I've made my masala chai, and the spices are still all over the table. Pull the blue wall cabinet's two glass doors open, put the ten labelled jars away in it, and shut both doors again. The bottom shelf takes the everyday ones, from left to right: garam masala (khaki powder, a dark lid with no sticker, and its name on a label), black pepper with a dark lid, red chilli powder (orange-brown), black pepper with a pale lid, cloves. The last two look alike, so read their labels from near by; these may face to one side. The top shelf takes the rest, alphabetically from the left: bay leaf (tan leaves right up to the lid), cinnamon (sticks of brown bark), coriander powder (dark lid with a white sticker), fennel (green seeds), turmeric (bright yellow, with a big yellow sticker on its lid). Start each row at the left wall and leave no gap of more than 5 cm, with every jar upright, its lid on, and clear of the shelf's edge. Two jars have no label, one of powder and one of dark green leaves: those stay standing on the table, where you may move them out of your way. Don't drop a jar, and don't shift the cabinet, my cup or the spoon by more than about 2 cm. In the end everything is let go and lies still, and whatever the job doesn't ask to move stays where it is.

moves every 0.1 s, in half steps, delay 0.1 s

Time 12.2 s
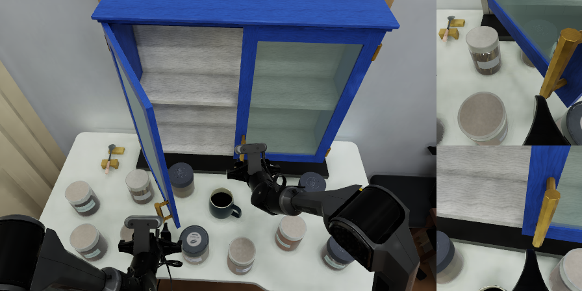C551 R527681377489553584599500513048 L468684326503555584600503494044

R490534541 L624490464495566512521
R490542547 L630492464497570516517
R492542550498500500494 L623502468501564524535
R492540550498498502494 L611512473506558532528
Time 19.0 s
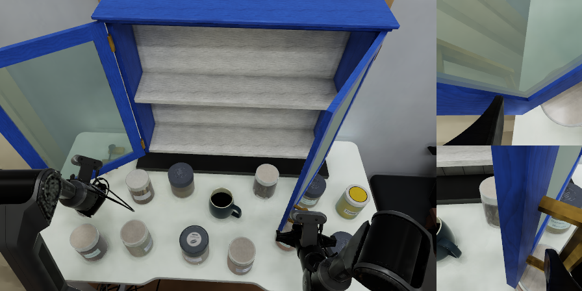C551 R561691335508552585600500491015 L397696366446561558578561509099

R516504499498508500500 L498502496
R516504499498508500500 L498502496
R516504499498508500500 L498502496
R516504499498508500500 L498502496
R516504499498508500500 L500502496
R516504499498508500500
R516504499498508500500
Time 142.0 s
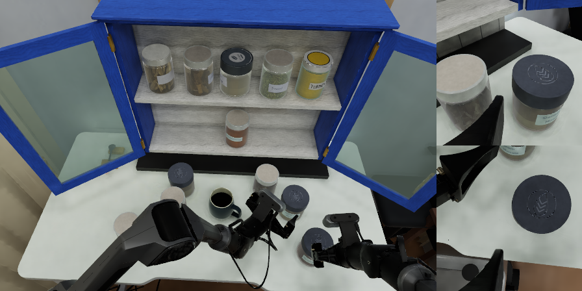C551 R580695314497592538600500508099 L554705352568537563568500427099

L504502500
hold
hold
hold
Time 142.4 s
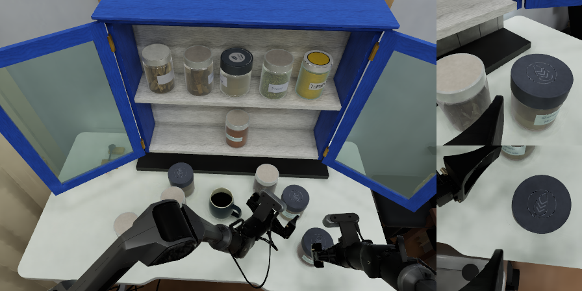C551 R580695314497592538600500508099 L555705352568538563568499427099

L510514510
L521530519
L528544531
L530552537
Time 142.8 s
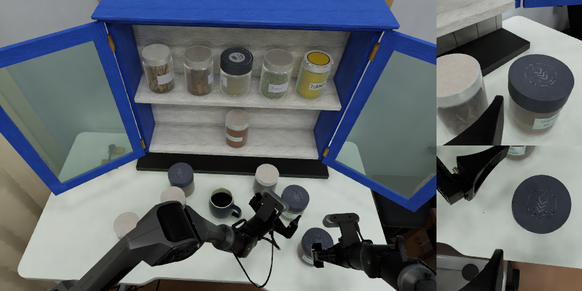C551 R580695314497592538600500508099 L558709354568537563568499427099

L532554540
L532554540
L534552538
L534550538
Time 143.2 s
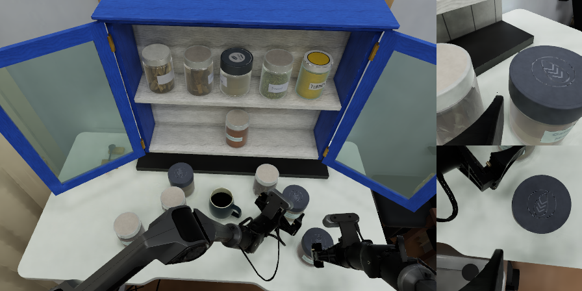C551 R580695314497592538600500508099 L564719360568538563568499427099

L532548536
L528546537
L520536531
L515530525
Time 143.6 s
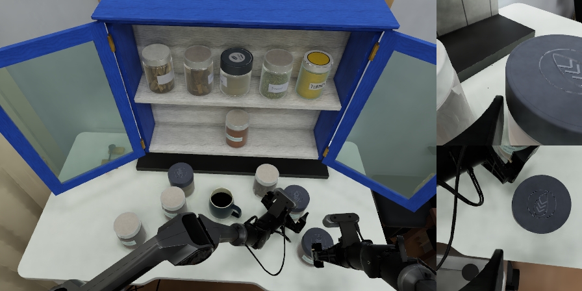C551 R580695314497592538600500508099 L570727365569538562567500426099

L507516518
L501506512
L496500508502498500463
L496498508502496498463
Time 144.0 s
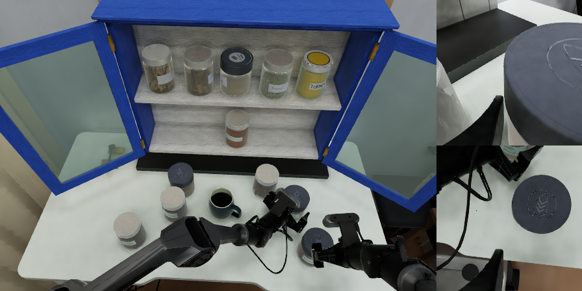C551 R580695314497592538600500508099 L571729366569538562567500426086

L496498508500496498477
L496498506500498498478
L496498504502498498478
L496498504502498500478
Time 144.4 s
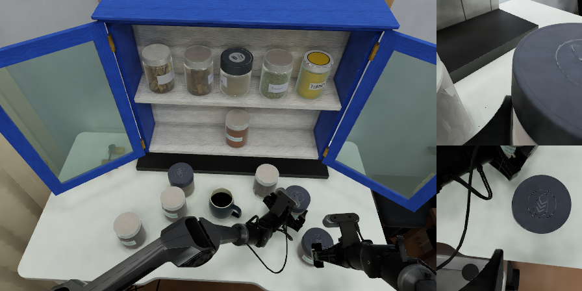C551 R580695314497592538600500508099 L571729366568538562568500426085

L496498504
L496498504
hold
hold
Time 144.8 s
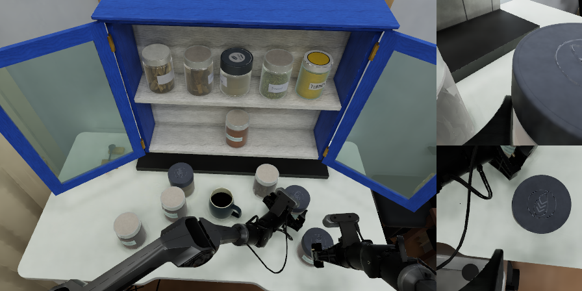C551 R580695314497592538600500508099 L571729367568538563568500427085

hold
hold
hold
L500490500
L500482500
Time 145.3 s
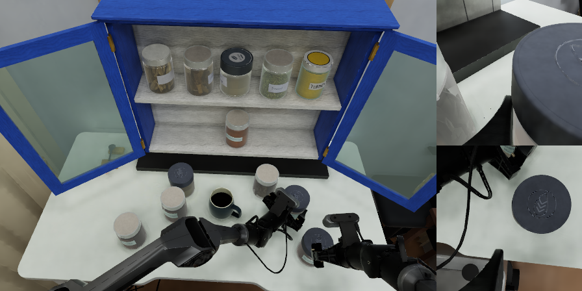C551 R580695314497592538600500508099 L570729367568537563568500427085

L500466500
L502452500
L506428500
L510406502
